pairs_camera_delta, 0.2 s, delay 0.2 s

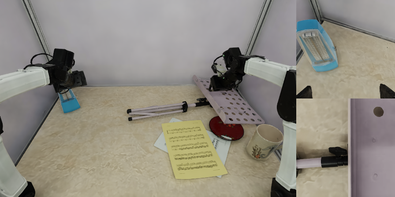R 332 -48 853, -15 34 93, 98 -6 18, 42. L -354 -71 802, -20 4 98, 94 -29 20, 82. Camera 666, -1 -77 -64

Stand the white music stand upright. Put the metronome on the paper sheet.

R: position x=+3 y=-5 z=-2 rotation rx=+0.8 ry=+0.4 rz=-0.1 grip=-1 | L: position x=-39 y=-17 z=+2 rotation rx=-1.5 ry=-6.7 rz=-0.9 grip=-1
